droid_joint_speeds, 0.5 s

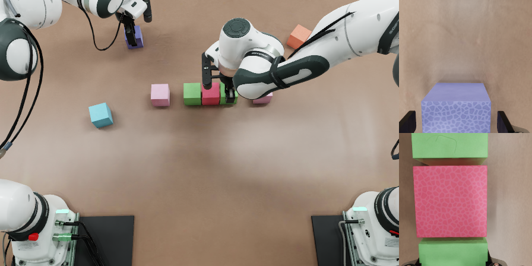R joints 16 37 31 -109 -29 138 -26, 429 -74 32, 0 0 -100, 100 1 0, 59. L joints -7 49 -17 -83 17 130 52, 683 287 34, 0 0 -100, -99 -14 0, 89. Camera -98 24 1029, 35 1 -94, -1 -100 -1

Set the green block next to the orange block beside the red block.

[0.00, 0.00, 0.00, 0.00, 0.00, 0.00, 0.00, 0.72, 0.00, 0.00, 0.00, -0.01, 0.00, 0.00, 0.00, 0.05]
